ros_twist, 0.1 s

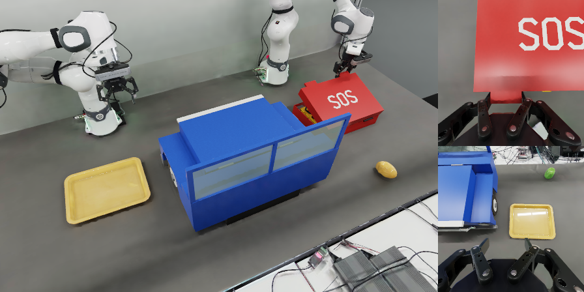R 313 -417 334, 34 0 -94, 0 -100 0, 84. L 312 730 167, -6 0 -100, 2 -100 0, 66. Camera 1335 -459 1077, -64 29 -71, 41 91 0

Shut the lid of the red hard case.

right_twist: {linear: {x: 0.000, y: 0.000, z: 0.000}, angular: {x: 0.00, y: 0.00, z: 0.00}}
right_gripper: {position: 0.085}
left_twist: {linear: {x: -0.041, y: -0.001, z: -0.099}, angular: {x: 0.01, y: 0.06, z: 0.02}}
left_gripper: {position: 0.026}
